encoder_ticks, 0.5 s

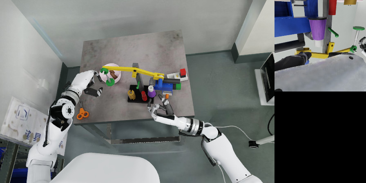R joints -38 -37 43 -85 142 35 -44, 477 -54 152, 88 47 5, -47 88 1, 33, tips -39 123 190, -45 174 208, -50 121 152, -70 125 143, -91 130 136. L joints -52 30 -22 -117 -59 49 -75, 521 182 184, 31 -50 -81, 95 22 23, 26, tips 22 98 202, 22 160 213, 33 118 159, 55 122 155, 77 127 151. Camera 123 -129 908, 44 18 -88, 9 -98 -15
1619,1632,2537,1082,3667,2450,1547,33,-39,123,190,-45,174,208,-50,121,152,-70,125,143,-91,130,136,1462,2386,1802,717,1380,2606,1190,26,22,98,202,22,160,213,33,118,159,55,122,155,77,127,151

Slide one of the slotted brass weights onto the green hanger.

1619,1632,2537,1082,3667,2450,1547,38,-39,123,190,-45,174,208,-50,121,152,-70,125,143,-91,130,136,1524,2342,1622,619,963,2616,1119,35,21,96,202,22,161,214,33,118,159,55,122,155,77,127,151
